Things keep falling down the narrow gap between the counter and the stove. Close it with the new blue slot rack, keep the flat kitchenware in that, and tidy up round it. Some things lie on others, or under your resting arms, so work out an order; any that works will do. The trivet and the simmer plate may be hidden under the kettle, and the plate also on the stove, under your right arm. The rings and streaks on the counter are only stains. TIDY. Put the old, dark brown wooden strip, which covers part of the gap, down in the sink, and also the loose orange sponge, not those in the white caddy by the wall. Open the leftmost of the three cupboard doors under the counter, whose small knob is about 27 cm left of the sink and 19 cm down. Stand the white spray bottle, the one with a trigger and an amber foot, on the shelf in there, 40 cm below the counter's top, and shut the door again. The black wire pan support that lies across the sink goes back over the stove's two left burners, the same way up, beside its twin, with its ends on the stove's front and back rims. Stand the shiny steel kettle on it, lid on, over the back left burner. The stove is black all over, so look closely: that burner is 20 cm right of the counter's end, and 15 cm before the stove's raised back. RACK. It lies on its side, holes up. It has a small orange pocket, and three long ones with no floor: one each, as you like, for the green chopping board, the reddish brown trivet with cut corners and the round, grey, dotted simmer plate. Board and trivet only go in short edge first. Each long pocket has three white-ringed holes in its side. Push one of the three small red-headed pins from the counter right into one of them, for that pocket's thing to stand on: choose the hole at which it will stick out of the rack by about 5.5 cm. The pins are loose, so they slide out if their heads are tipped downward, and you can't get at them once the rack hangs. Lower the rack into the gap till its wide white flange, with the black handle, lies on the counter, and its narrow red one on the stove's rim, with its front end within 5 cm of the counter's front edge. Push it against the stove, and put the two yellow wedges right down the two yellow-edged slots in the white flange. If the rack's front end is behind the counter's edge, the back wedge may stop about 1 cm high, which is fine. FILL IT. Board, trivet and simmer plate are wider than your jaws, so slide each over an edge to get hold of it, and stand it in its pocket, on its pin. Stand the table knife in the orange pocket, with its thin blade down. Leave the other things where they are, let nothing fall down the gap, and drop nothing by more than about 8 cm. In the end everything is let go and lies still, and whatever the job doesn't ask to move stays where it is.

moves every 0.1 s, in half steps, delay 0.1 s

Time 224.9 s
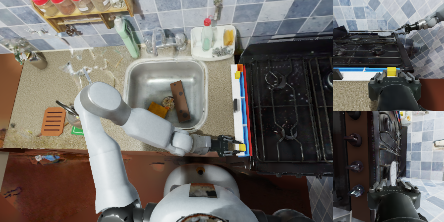C572 R655733257503529596501404529029e601650141 L543736272588548498498500400030e416633298

L502502499501500497518
L500502500500500500515
L500500500500502500505
hold
hold
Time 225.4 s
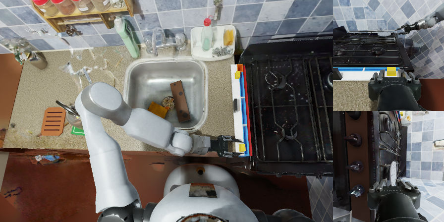C572 R655733257503529596501404529029e602650142 L543736272588547498497500400045e415633298

hold
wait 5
R499506522 L483474501
R500512544 L466450502501500502500
R495510548 L466452502
R494510542 L454472500502502510500
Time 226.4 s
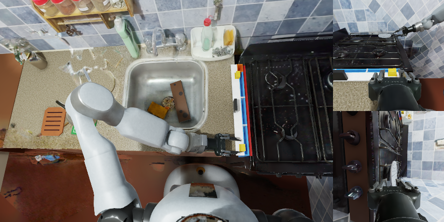C572 R656735263503529596501404529029e604652144 L538729273588547498497501400045e410626294

R497512538 L436484508504504518500
R497510538 L438484514504504518500
R499506527 L438488514506504519500e455450457
R500506520 L433492516507504521500e453452453
R501506517 L431490517505504522500
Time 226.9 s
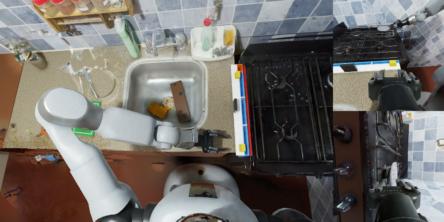C572 R655738271503529596501404529029e608655147 L519726276577564496491505400046e400610284

R500504511e512494512 L459494511504502514500
R502502504500500500471e510492507 L459492511506502513500
R499504498498500501471 L438494512504504520500
R501502497498500501482 L431488522507504521500
R499508494497500499489 L458492514505502511500e477480468
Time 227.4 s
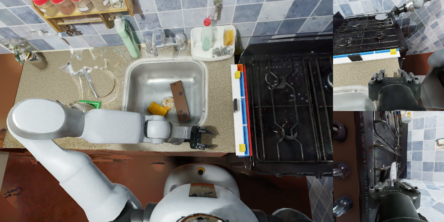C572 R655737273503528596501404528011e609654148 L506724280567575497487508401046e395601274

R499492494497500499489 L458492510504502514500e477484468
R499474494498500501489 L439492511504504520500
R498458496 L433486521509504520500
R498474496498500501491 L459492511505500511500
R500474496499500498494 L460492509503502512505
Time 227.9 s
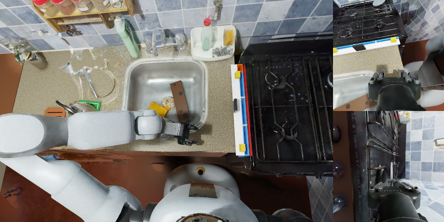C572 R655731273503528596501404528006e607651146 L494722283556583500484511402046e391593264

R500464496500500500495e479496481 L439490509504504520505
R501454497500500500495e475498478 L431486522507502521500
R502460505504500498495 L459492511506502513500e488490473
R498478505 L456492510504502514500e486492473
R497490503 L441486511505504517500
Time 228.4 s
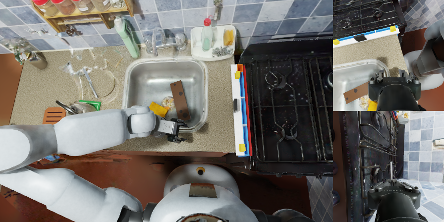C572 R656725272502530595500405530005e604650144 L480720285543591501478511403050e390588255

R499492503 L432484519508502518500
R499490503e490512493 L459490511503500512500
R499490503e490514493 L458490510503502512500
R502492504 L440486513506504519500
R499496503 L431484517507502521500
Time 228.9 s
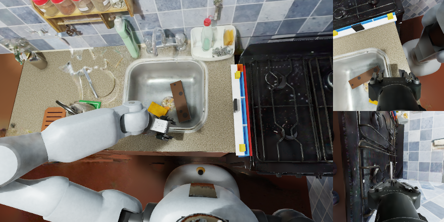C572 R655724272503529596500404529005e603651143 L465716289529596504474512404050e389583247

L458490510503500512500e495494478
L456490510505502511500e492496477
L442484512507504516500
L434482514507502521500
L459490507504500514500
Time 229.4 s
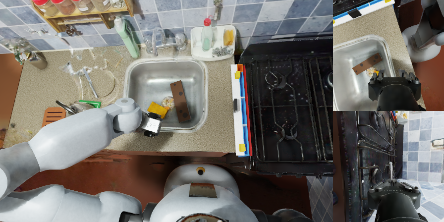C572 R655724272502529596500404529005e603652143 L450713292514599509469513406050e390579239

L458488508503502512500e496496482
L439484509505504517500e497494473
L432480515506502519500
L459490507503500512500
L460488509505502511505
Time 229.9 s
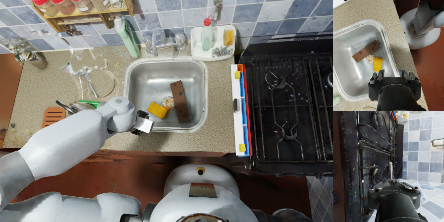C572 R655724272502529596500404529005e603652143 L438709295501599513465512407050e392576232

L441484511505504517505
L432480510507502521500
L460488504505500511500
L460488504503502512500e497498484
L442484508505504517500e501496482
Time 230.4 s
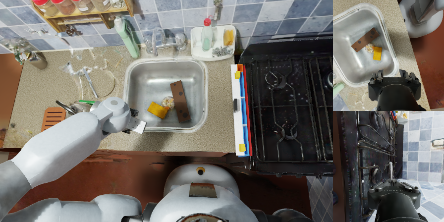C572 R655724272502529596500404529005e603652143 L424705297487598518461511409054e394573227

L433480512506502519500
L460490502503500512500
L460488504503502512500
L443482510505504517500
L432478510506504519500
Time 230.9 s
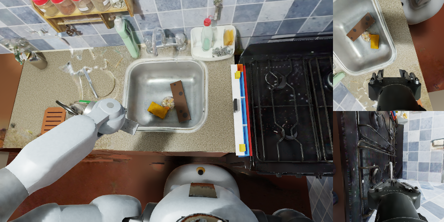C572 R655724272502529596500404529005e603652143 L409700300474594523457510410054e396571223

L460488502503502512500e499500487
L462488503505500511500e497500488
L445484509506502515500
L434480509506504519500
L461488502503502512500
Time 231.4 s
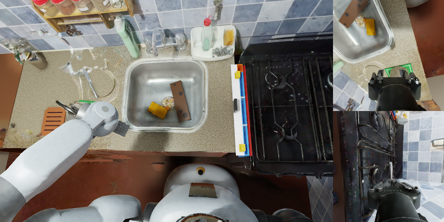C572 R655724272502529596500404529005e603652143 L394695303460587529453508412054e399570219

L461488502503502512500
L442480508505504517500
L434478509506502519500
L462488503505500511500
L460488504505502511500e499500494
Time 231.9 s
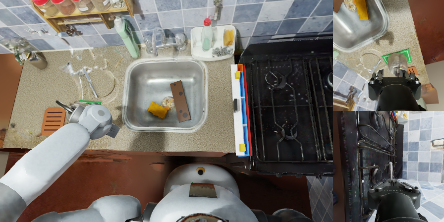C572 R655724272502529596500404529005e603652143 L382691305451580533451505413054e402568217

L444480507505504517500e501498493
L441480506505502517500
L461488502503502512500
L468492501504502509500
L467490504504502509500
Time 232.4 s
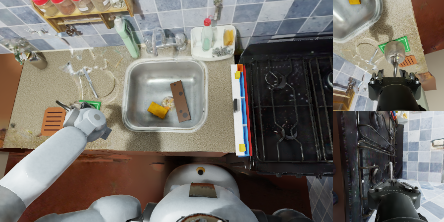C572 R655724272502529596500404529005e603652143 L370687307442572538447502415054e403567216

L469490503502500510500
L476492504503500507500
L481496502502502505500
L483496501
L487496501502500504500
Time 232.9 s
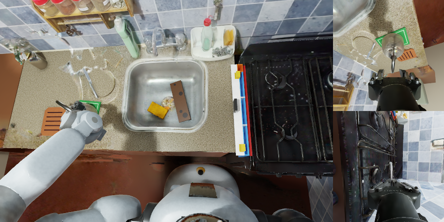C572 R655724272502529596500404529005e603652143 L363685307438567540446501416054e404567217

L486494504502500505500
L487496501
L487498501502502504500
L493498503
hold
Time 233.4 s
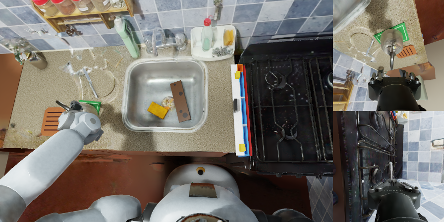C572 R655724272502529596500404529005e603651143 L360683308436564542446500416054e405567217

hold
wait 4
R479490518495494493495
R457480536490488487495
R443472549491484484495
R462482532496490491495e497510497
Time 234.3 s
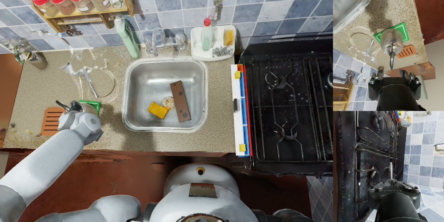C572 R649721277499534594491406534005e603650143 L360683308436564542446500416054e405567217

R462484532493490490495e494516496
R458478538492488486495
R441468550493484484495
R461484530495488489495
R458484529493488490495e503518503
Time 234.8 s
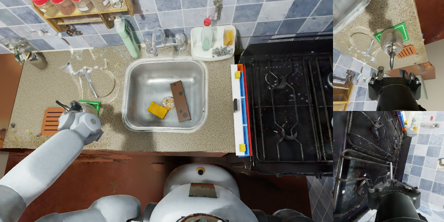C572 R639717286494540591478410538005e604650144 L360683308436564542446500416054e405567217

R454484535490488487495e504522505
R438468549495484483495
R461482530497488488495
R458486529496488491495
R452488534489488485495e519510518
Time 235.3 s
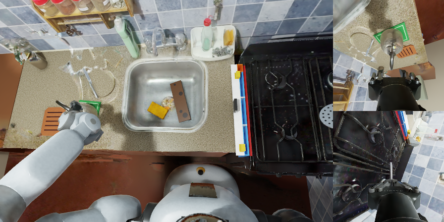C572 R629714293490548587464417542005e607652147 L360683308436564542446500416054e405567217

R435480546490484482495e526516526
R433474547495482483495
R436478543492482482495
R436480543492482482495
R432482543493484484495e540510546
